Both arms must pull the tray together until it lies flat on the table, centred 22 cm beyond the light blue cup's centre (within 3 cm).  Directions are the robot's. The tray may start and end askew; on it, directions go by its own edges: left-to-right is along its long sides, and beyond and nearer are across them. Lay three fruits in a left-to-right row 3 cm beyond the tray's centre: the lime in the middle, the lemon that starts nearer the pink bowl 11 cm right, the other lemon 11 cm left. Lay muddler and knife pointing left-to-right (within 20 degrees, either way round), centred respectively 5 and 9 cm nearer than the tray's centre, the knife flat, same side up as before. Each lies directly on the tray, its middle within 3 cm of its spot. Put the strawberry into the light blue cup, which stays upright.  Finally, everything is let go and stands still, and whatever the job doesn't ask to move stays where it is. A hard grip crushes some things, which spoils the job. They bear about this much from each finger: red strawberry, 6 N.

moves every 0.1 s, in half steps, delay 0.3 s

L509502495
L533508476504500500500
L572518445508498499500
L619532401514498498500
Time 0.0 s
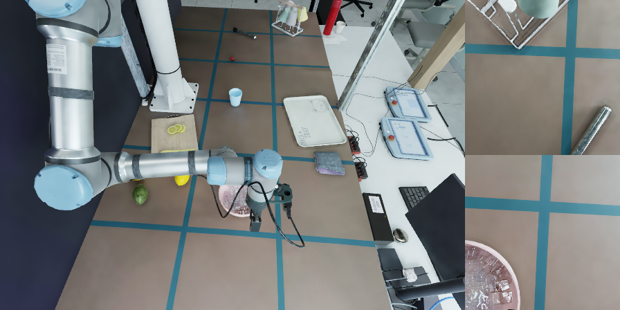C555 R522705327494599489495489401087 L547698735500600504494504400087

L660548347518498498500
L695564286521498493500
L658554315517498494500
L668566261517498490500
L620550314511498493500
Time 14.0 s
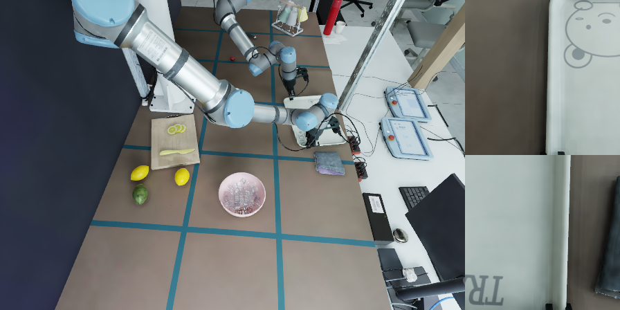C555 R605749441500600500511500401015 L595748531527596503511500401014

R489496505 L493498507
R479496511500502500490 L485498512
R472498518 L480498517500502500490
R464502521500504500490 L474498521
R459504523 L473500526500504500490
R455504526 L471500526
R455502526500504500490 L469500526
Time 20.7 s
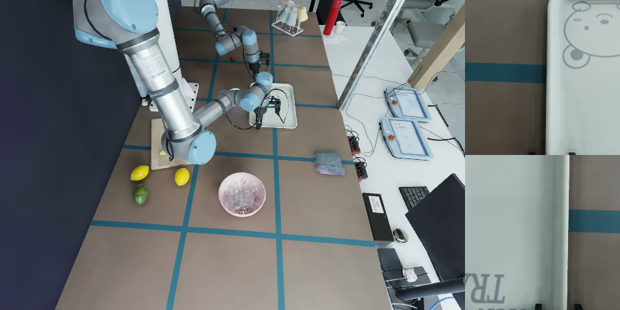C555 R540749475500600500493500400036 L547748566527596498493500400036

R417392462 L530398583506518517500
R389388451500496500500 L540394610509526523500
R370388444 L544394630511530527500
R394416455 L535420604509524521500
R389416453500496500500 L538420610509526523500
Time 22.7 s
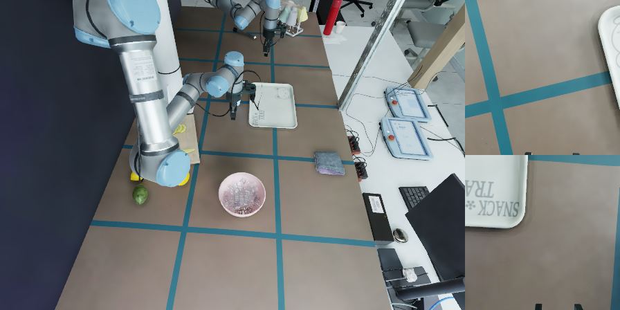C555 R505715461500600500497500400036 L559717599503600503466504406047

R474480489 L506490513500502502500
R476482489 L506492513
R479484491 L504492514502502502500
R483488492 L503494512
R485490494 L503496508
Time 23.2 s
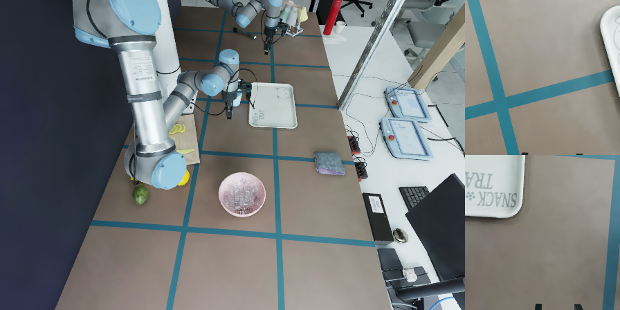C555 R500712459500600500498500400036 L560715601501600503464503407050

R487490494500498500500 L500496504
R487490494
R489490493
R489492495
R491492495
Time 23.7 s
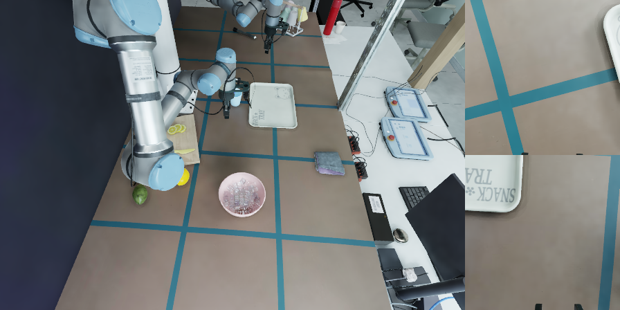C555 R498710458500600500498500400036 L561714603501600504463504407050

R491494495
R491494495
R494494497
R494494497
R494494497
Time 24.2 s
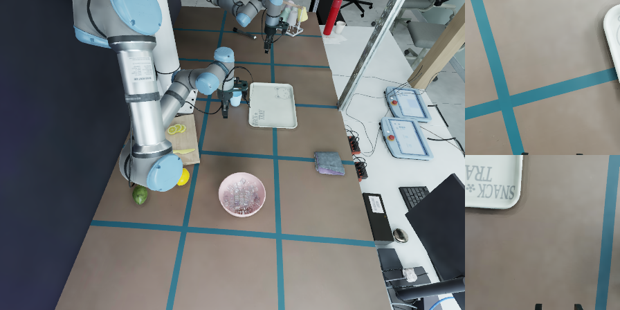C555 R496709457500600500498500400036 L561714603501600504463504407050

R494494497
R494496497
R494496497
R494496497
R496496497
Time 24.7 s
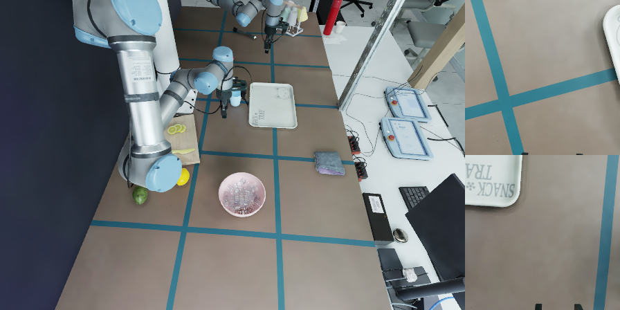C555 R495708457500600500498500400036 L561714603501600504463504407050

R496496497
R496494497
R496496497
R498496498
hold
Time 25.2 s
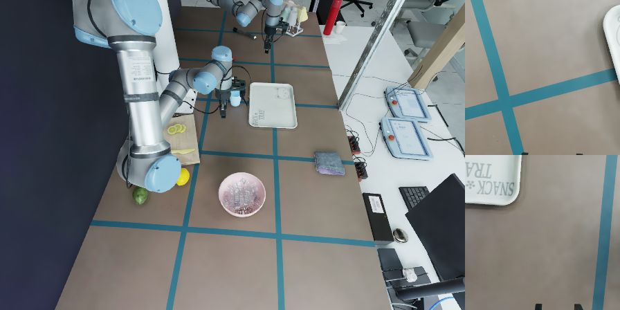C555 R494708456500600500498500400036 L561714603501600504463504407050

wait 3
R492508497
R465530492498498500500
R425558483496496502500
R379588471492494503500
R333610454490492503500
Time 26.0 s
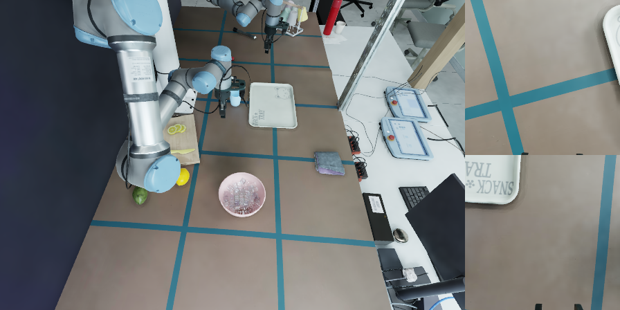C555 R493707456500600500498500400036 L561714602501600504463504407050

R295618439490490501500
R269612422492488501500
R317580436494490499500
R312562427498488498500
R315542420500488498500
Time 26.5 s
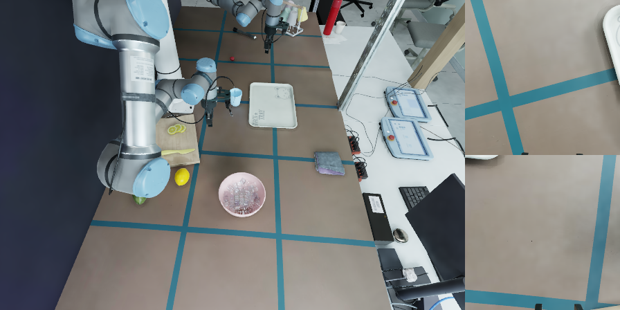C555 R474721451499600496502496400036 L561714602501600504463504407050

R310524411504488500500
R317506408506488499500
R338488415508488499500
R368474428510490501500
R400470442510492501500
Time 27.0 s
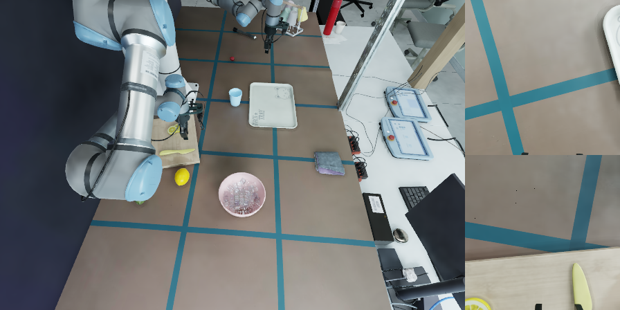C555 R444731439500600494508494400036 L561714603501600504463504407050

R433472460508494501500
R459480475506496501500
R478488487
R489494493
R496498497
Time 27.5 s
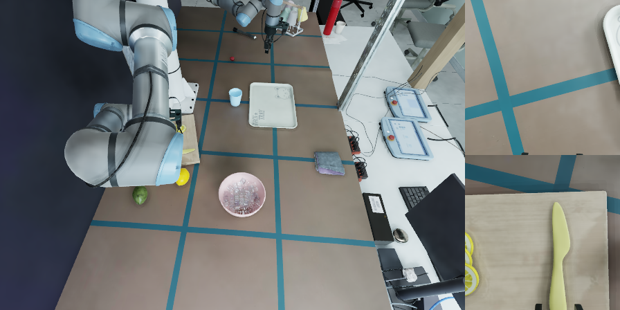C555 R425728429500600499513499401036 L561714603501600504463504407050

hold
hold
hold
hold
R504506500
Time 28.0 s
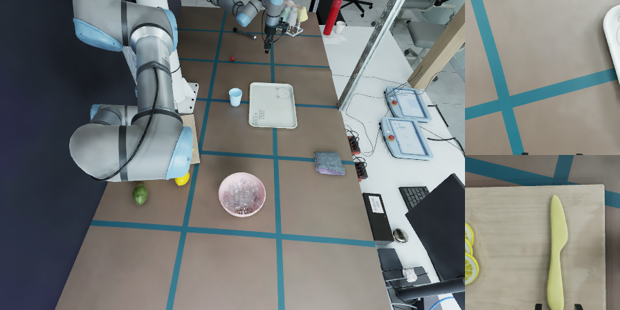C555 R423727428500600500514500401036 L561714603501600504463504407050

R508514499
R510516501
R514522502
R516524502
R518524502
R518526502
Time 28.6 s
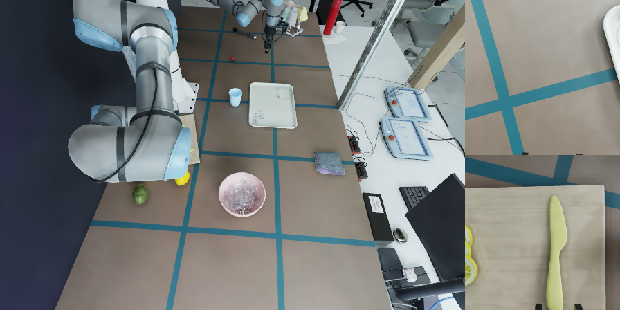C555 R423728428500600500514500401036 L561714603501600504463504407050

R518526502
R518526502
R518528502
R518528502
R519528504
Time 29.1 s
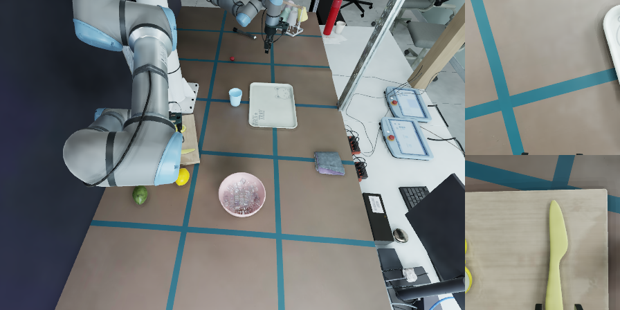C555 R426731428500600500514500401036 L561714603501600504463504407050

R517528504
R515530504
R514530502
R510530503
R508530501
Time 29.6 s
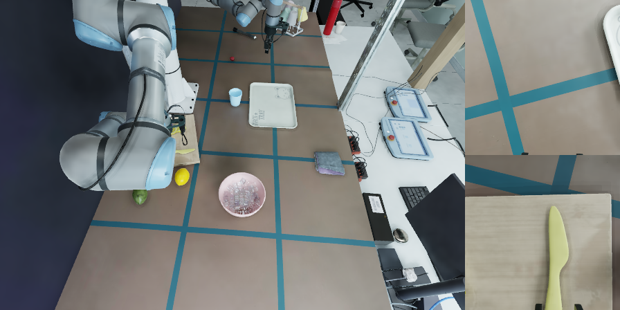C555 R428735428500600500514500401036 L561714603501600504463504407050

R506528501
R504524501
R504522501
R502522502
R502520502
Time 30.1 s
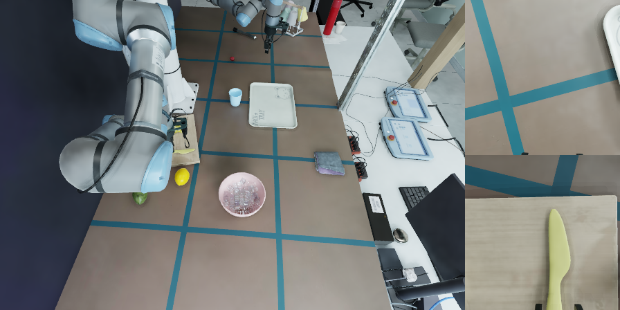C555 R430740428500600500514500401036 L561714603501600504463504407050

R502518502
R502514502
R500514502
R500512502
R500512502
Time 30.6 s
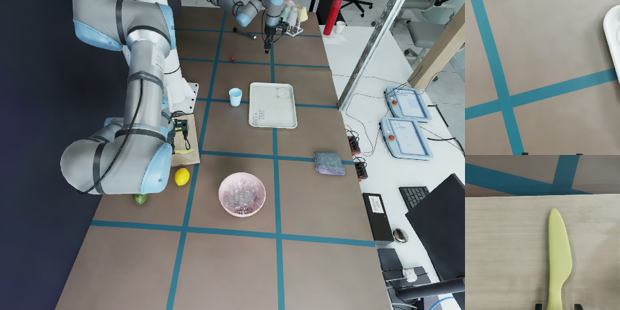C555 R430743428500600500514500401036 L561714603501600504463504407050

R500510502
R502508502
R502506502
R502506502
R500504502
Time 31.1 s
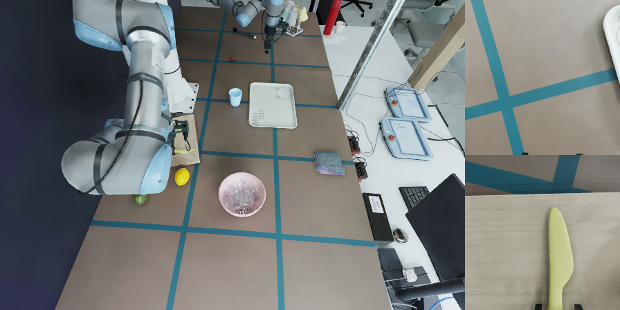C555 R430744428500600500514500401036 L561714603501600504463504407050

R500504502
R500504502
R500504502
R500504502
R500504502
R500504502
hold
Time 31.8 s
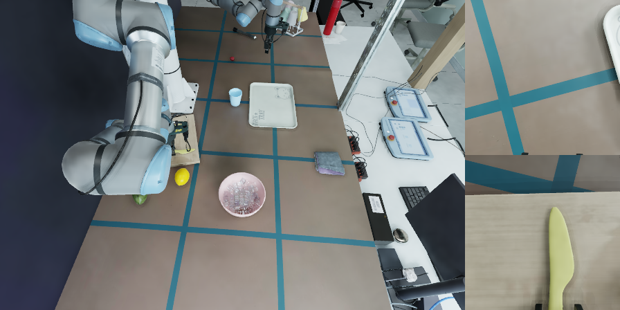C555 R430745428500600500514500401036 L561714603501600504463504407050

R500504500
hold
hold
R500502500
R500502500
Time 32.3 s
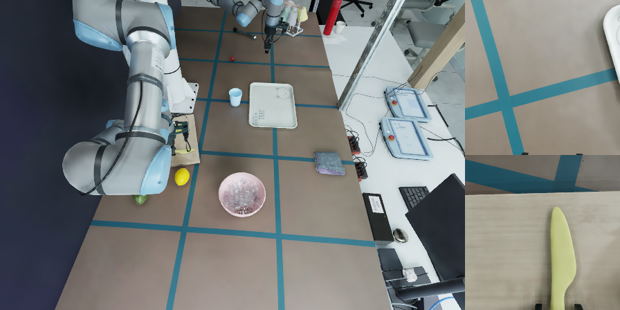C555 R430746428500600500514500401036 L561714603501600504463504407050

R500502500
R500502500
R500504500
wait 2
R500504500
hold
R500504498
R500500500
hold
R500498500
R500496498
R500494498
R500494498
R500494498
R500496498
hold
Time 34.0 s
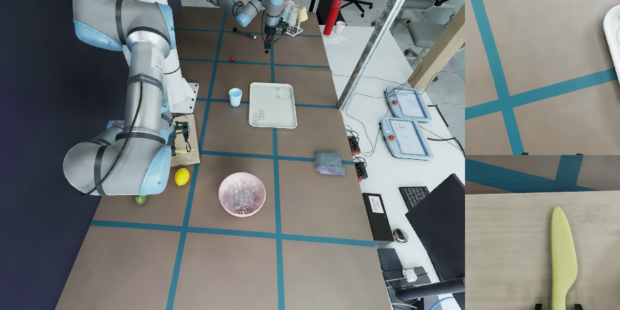C555 R430747428500600500514500401036 L561714603501600504463504407050

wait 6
R500498502
R500498502500500500464
R500498502500500500464
R500500500500500500464
hold
